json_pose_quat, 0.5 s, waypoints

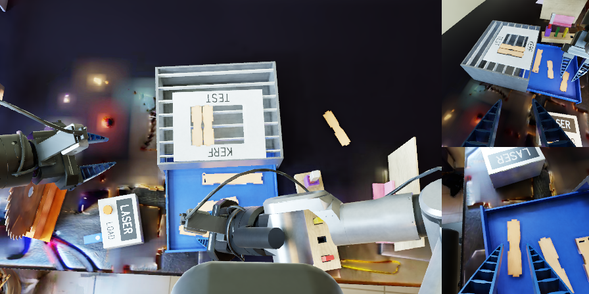R 236 41 35, 6 56 -83, 99 -11 0, 34. L 364 226 187, 28 -75 -60, -94 -34 0, 45. Camera 134 2 1142, 25 1 -97, 2 -100 0
{"right": {"position": [0.236, 0.041, 0.035], "rotation": [0.196, -0.714, -0.637, -0.217], "gripper": 0.034}, "left": {"position": [0.364, 0.226, 0.187], "rotation": [0.254, 0.733, -0.514, 0.366], "gripper": 0.045}}

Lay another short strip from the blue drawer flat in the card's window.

{"right": {"position": [0.236, 0.044, 0.018], "rotation": [0.197, -0.710, -0.638, -0.222]}, "left": {"gripper": 0.046}}
